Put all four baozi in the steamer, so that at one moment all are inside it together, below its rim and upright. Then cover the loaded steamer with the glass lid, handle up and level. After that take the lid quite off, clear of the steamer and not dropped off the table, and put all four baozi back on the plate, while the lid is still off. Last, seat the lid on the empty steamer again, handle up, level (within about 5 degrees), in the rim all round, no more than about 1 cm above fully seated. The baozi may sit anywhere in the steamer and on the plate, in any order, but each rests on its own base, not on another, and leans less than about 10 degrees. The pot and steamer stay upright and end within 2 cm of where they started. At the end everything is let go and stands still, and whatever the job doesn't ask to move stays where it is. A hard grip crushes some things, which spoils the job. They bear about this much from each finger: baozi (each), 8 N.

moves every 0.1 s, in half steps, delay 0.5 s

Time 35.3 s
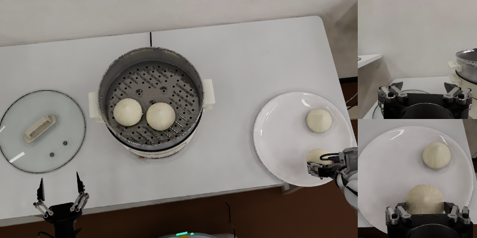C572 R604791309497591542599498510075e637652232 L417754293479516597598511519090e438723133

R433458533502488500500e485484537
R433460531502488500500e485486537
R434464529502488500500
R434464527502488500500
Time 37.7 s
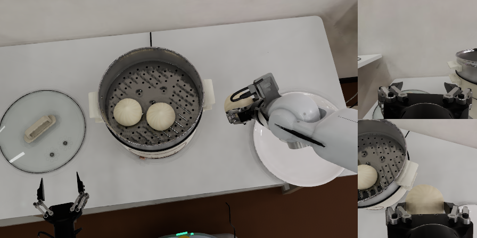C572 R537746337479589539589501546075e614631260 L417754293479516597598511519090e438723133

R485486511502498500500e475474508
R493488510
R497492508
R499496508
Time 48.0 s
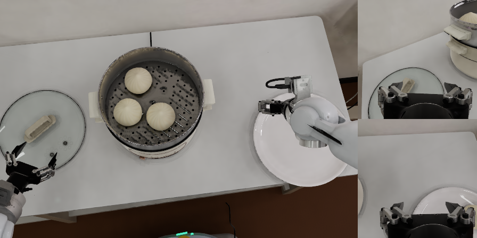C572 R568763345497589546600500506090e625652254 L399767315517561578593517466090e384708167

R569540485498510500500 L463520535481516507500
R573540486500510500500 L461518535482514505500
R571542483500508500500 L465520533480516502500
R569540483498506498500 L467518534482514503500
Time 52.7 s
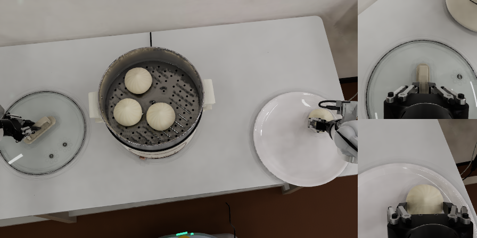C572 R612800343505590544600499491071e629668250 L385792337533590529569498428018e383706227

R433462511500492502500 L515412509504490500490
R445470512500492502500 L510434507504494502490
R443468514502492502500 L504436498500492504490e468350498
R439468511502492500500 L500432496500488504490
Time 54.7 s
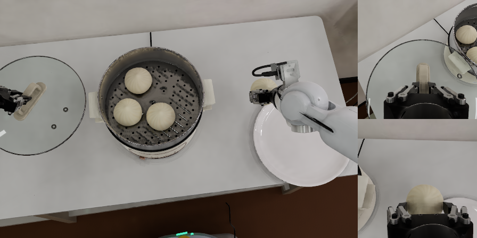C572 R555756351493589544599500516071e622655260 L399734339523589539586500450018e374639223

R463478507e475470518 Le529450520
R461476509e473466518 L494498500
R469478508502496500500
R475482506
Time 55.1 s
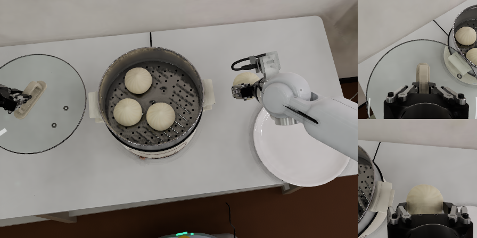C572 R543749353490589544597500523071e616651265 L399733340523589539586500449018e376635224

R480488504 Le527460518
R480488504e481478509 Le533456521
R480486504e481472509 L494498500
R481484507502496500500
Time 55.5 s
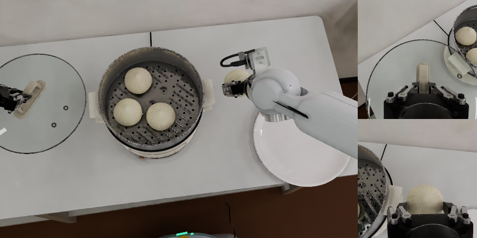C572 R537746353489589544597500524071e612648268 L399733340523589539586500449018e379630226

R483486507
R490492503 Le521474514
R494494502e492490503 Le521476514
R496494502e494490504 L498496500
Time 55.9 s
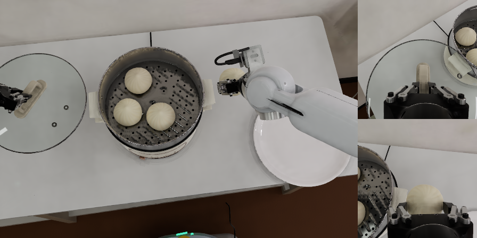C572 R534745354489589544597500524071e609646270 L399733340523589539586501449018e382625228

R494494502
R494496502
R494496502
R496496502
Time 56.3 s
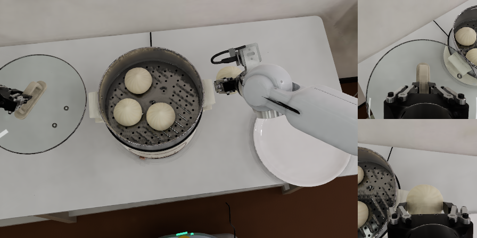C572 R532744354488589544597500525071e608643271 L399733340523589539586500449018e383624229

R498496502
hold
hold
hold
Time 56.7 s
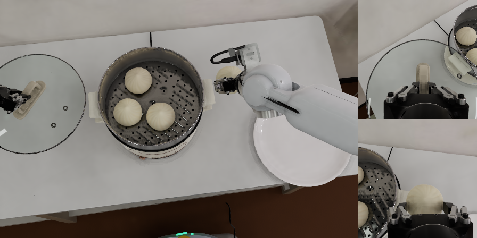C572 R532743354488589544597500526071e607642271 L399733340523589539586500450018e384623229

R496500500
R492500501
R464500503500502498500
R439502507500506498500e447494536
R419504504
R419504504498504500500
R421504506498506500500
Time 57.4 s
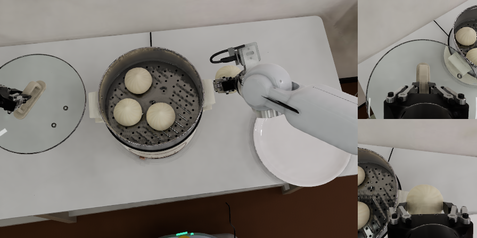C572 R531743355488589544597500526071e606642272 L399733340523589539586500449018e384622229

R419504506500504498500
R421510504500504498500e443540534
R419514504500504500500e445552532
R420520502498506502500
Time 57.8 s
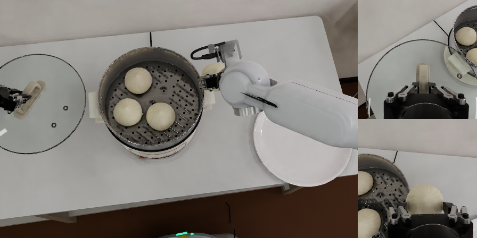C572 R520742356490589545598500522071e597642277 L399733340523589539586500449018e384622229

R432540499
R442556500e452564520
R452570498e461578517
R470576494
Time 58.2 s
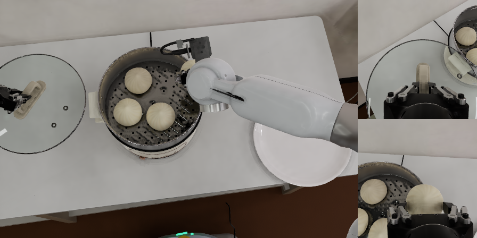C572 R505742358492589546599500517071e585645283 L399733340523589539586500449018e384622229

R486570493
R498560496
R500550496e496546500
R500540494e500544498
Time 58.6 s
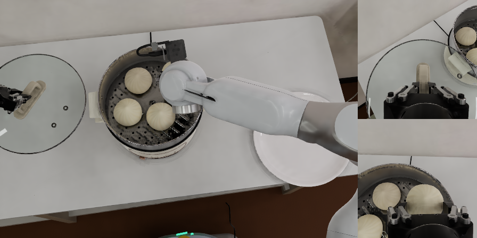C572 R493749360493588546599500515071e576654288 L399733340523589539586500449018e384622229

R501528492
R504524496
R504520500
R502522498
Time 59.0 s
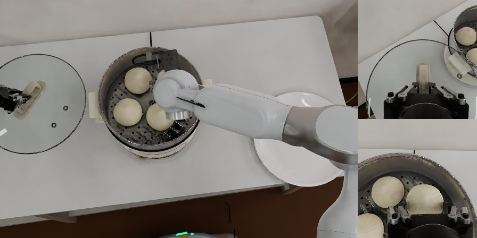C572 R490760360493589546599500515071e572663289 L399733340523589539586500449018e384622229

R502522496
R502520498
R502522498e500524498
R502516498e500524498
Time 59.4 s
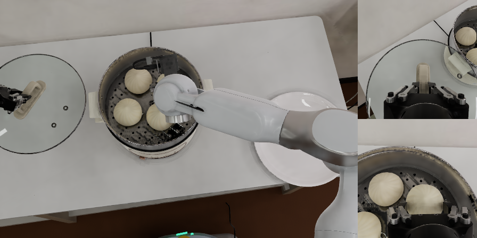C572 R490765360493589545599500515071e572668289 L399733340523589539586500449018e384622229

R502512494498502500519
R504506498500502500519
R504504498500502500514
R504506496
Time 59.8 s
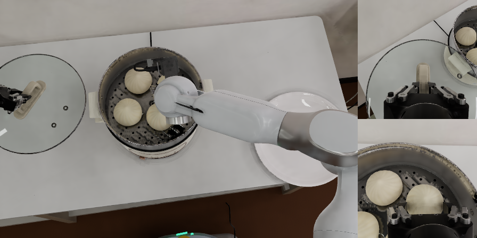C572 R490767360493589545599500515071e571669289 L399733340523589539586500449018e384622229

R502506496
R502504496
hold
hold
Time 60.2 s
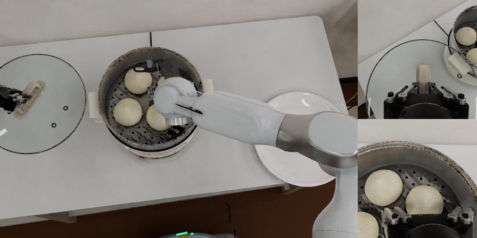C572 R490769360493589545599501514088e571672289 L399733340523589539586500449018e384622229

hold
hold
hold
L508500503
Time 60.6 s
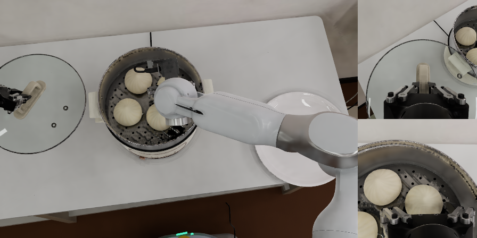C572 R490769359493589545599500514089e572672289 L399733340523589539586500449018e384622229

R500498500 L514500503
R500474500 L542500503
R498450500 L566502505e526478524
R498432506 L584502506e532474529
R506426504e522480498 L574502506
R514422499502498500500e531480494 L566502505
R516422497 L570502503
R514442501 L552502502e528482522
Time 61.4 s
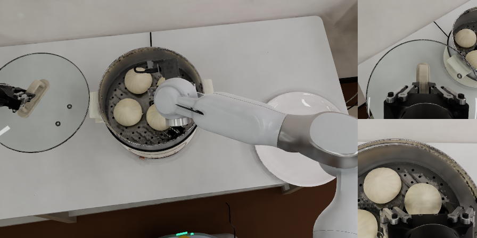C572 R490767358494589545599500514089e572671288 L404733341522589540587500450018e386621231

R532454496502494500500 L554502502e534480527
R551462484500490500500 L560502505
R565460483500490500500 L574502508
R571472483502492500500 L578502506
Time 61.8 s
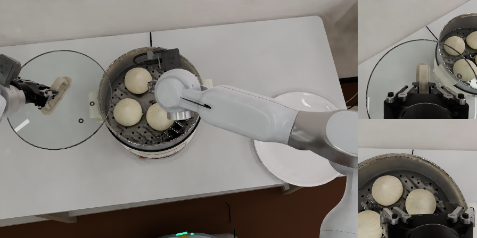C572 R492754358494589545599500515089e577667288 L418732343522589540587501450018e391617236

R574484482502490502500 L576504506
R576494478500490500500 L576502506e544486531
R580496478500492500500 L576502506e548486532
R576496478502490500500 L572502507
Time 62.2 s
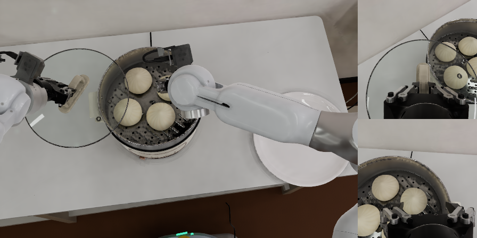C572 R499746355491589544598500520089e586662285 L430732344522589540587500450018e397614240

R580496476502490500500 L572502507
R580498476500492500500e566476445 L576502506
R580498478500492500500e560470444 L576502506
R574494482500492498500 L570502505
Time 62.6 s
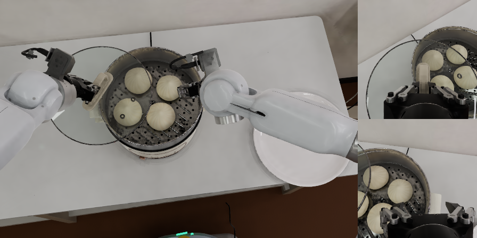C572 R512743350487589543596500528089e600660278 L445733346523589540587500450018e404612246

R551494488 L544500505
R539494491 L532500506
R535496489502498500500e522474472 L529500508e531494514
R535498491e520468473 L536500507e531494514
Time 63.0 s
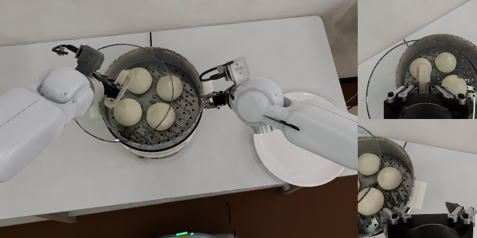C572 R525744345483589542593500535089e613658268 L460733347523589540587500450018e412611252

R533494494 L526498506
R524494496 L515498507
R518496495 L518500505
R516498495500498500500e505472488 L516500505
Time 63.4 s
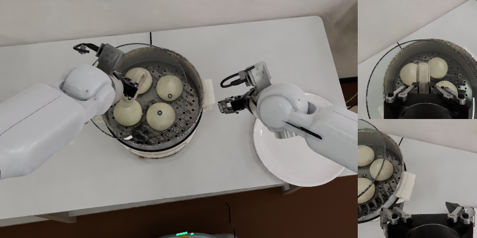C572 R535743342483589542592500538089e620655261 L469733348523589539586500450018e417611255

R514498495e501466490 L514498505
R518494499 L514498505
R514494499 L514500505
R510496499 L506500504
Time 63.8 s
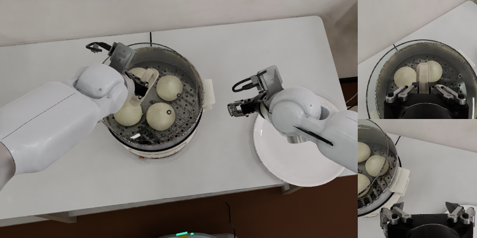C572 R540743340483589542592500538089e623652257 L475733348523589539586500449018e422610257

R504498500e498484498
Re496484502
R498496502
R498496502
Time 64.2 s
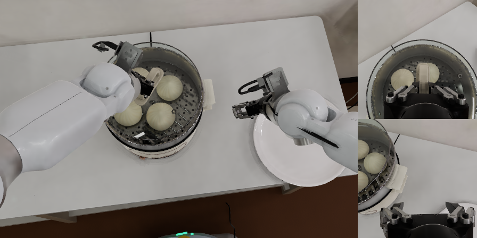C572 R543743339482589542592500539089e624648255 L478733349523589539586500449018e424610258

hold
hold
hold
hold
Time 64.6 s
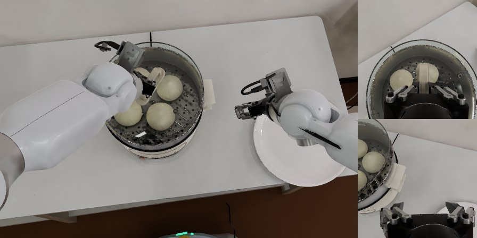C572 R544743339483589542592500539089e624647254 L478733349523589539586500449018e424610258

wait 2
L500514496
L499526492
L497530490
L497526492
L496522498e487520509
L498520498e485520509
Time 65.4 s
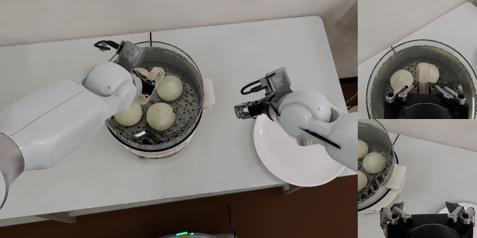C572 R544743339482589542592500539089e624646254 L478733349523589539586500449018e424611259

L500518498
L502512498
L500510500
L500512500
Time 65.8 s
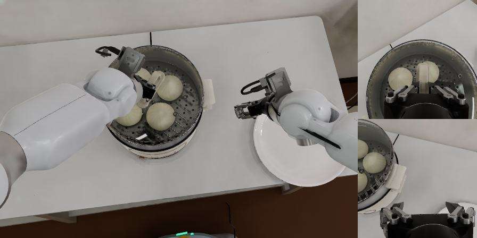C572 R544743339482589542592500539089e624646254 L478738348523589540586500449018e424613260

L500510500500500500532
L500504500500500500532
L500504496498500500527
L499508492498500502510
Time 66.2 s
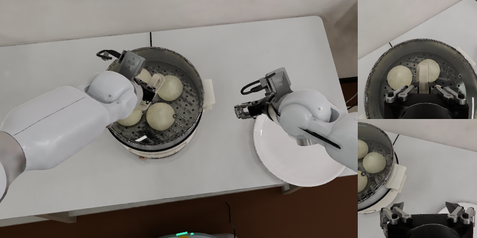C572 R544743339482589542592500539089e624646254 L478741348523589539586500449018e422616262

L499508492
L499506492e494506502
L498504496e492506501
hold
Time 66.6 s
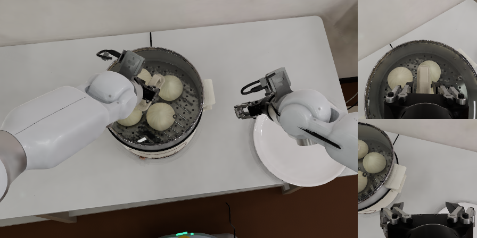C572 R544743339482589542592500539089e624646254 L478741349523589540586500450044e422616262

hold
hold
hold
hold
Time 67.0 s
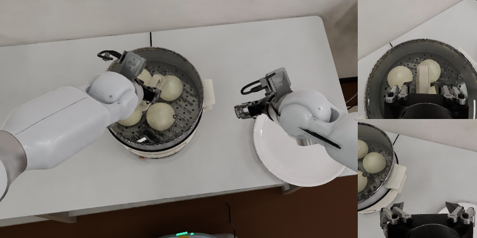C572 R544743339482589542592500539089e624646254 L478742348523589540586500450050e422617262

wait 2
L500500500500500500460
L500500500500500500460
L500500500500500500461
L500500500500500500480
L500500500500500498482
L500500500500500498482
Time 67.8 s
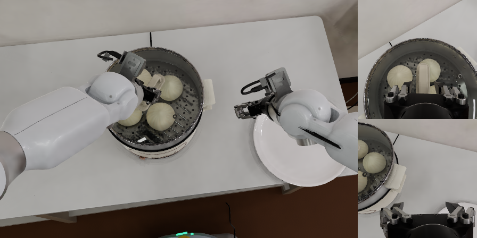C572 R544743339482589542592500539089e624646254 L478742348523589539586500450045e421617262

L500500500500500500482
L500482500
L500462500
L482446499
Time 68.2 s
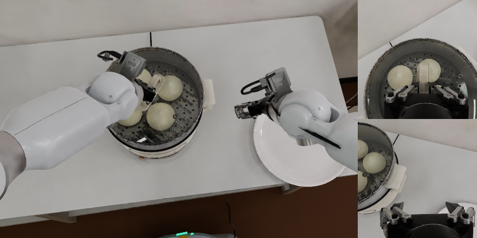C572 R544743339482589542592500539089e624646254 L478742348523589539586500450018e421617262

Re490470503 L462438499
Re488464505 L462452501
R502496502 L454474498
L442490492
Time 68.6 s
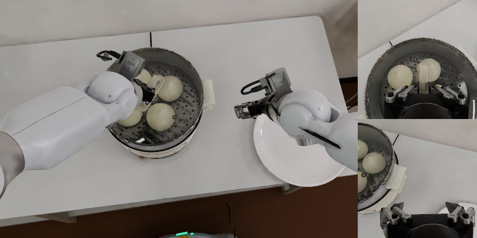C572 R544743339482589542592500539089e624646254 L477741347522590538586500450018e420616261

L425494490
R488502501e477462514 L429492491e473488466
R473500506e466456525 L431490491e477486466
R469496512500500498500 L428490493
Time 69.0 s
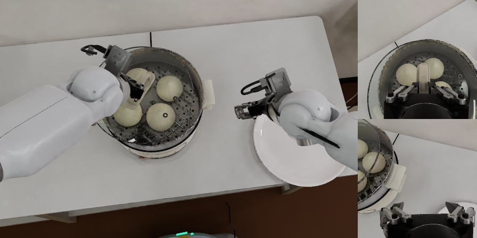C572 R544743339482589542592499539089e623643255 L471733346523589539586500449018e416612255

R453498514500506500500 L426490492
R437498517500510500500 L430490493
R425502516500510498500 L428490493
R423502516500510498500 L430490493
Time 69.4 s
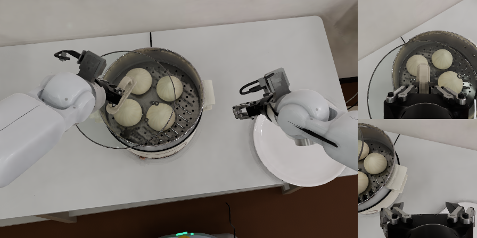C572 R542743339482589542592501539089e621640257 L457733343523590538586500449018e409611249

R423504516500508498500 L428490495
R425502516500508498500 L428488497e482496471
R425502516500510500500 L426488496e484494473
R422502518502510500500 L426488494
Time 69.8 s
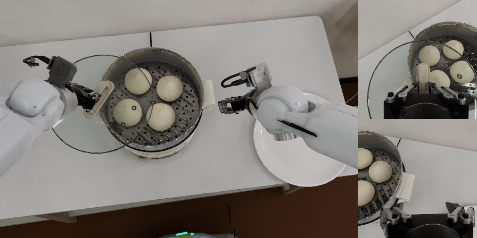C572 R533742342484589543594501533089e612637264 L442733340522590538586500449018e402611242

R424502518502510498500e439534541 L424490494
R423506516500510498500e441548542 L426488496
R419514514498510502500 L426488496
R427516512500508500500 L430488497
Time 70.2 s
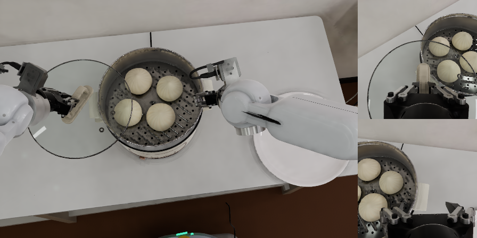C572 R518742346488589544597501525089e599636274 L428733336523590538586500449018e397611236

R453508508e464540521 L454488500
R470520504e485552515 L464488503
R480534502 L468488504
R486538501 L462490503
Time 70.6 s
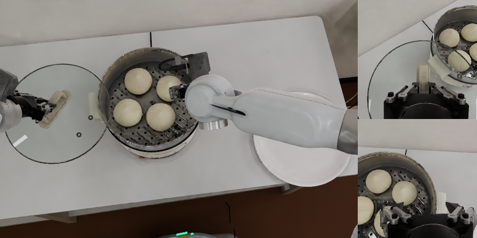C572 R504743349492589545598500517089e587642282 L414733333523590538586500449018e393612231

R488528503e491538507 L470490504
R492522505e496540506 L478488504
R492522499 L481488507
R494518502 L483488507e485512487
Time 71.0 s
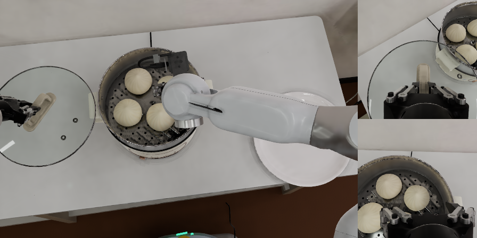C572 R495745351493589546599500515089e580650286 L405733331523590538586499449018e390613228

R492514503 L483490507e485514487
R492514503e494526502 L487488507
R494514504e498528502 L489488507
R496512500 L493488508
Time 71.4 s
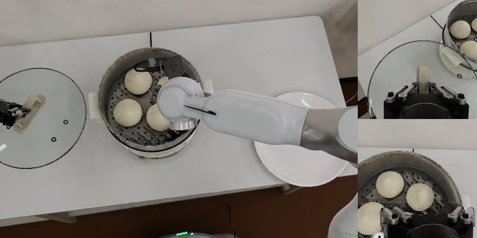C572 R493750351493589545599500515089e578657288 L399733330523590538586500450018e388614226

R502504502 L495490508
L499488508
L499490508
L499490508
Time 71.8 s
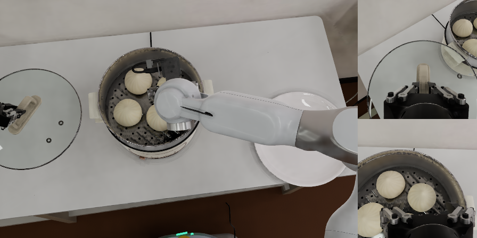C572 R491753352493589546599500515089e577660288 L396733330523590538586500450018e386616224

L499490508
L500492506
L502494504
L502498502
L502498502
hold
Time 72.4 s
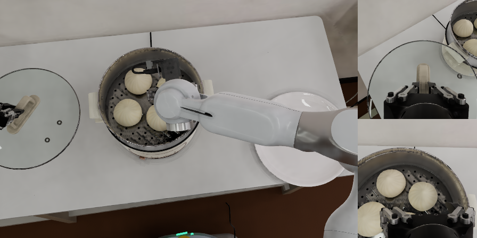C572 R491754352493589545599500515089e577662288 L395732330523589539586500450018e386616224

hold
R498508504
R498518506
R495544516
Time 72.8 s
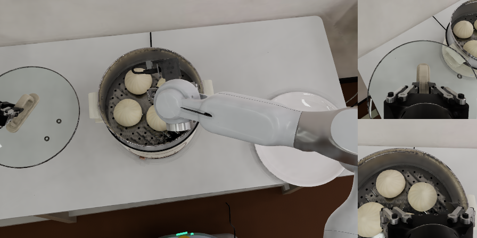C572 R491754352494589545599500515089e577662288 L395732331523589539586500450018e386616224

R492564523
R494576526e474560502
R495564518e480556500
R495554510
R496528504498502502480
R498512500498502500480
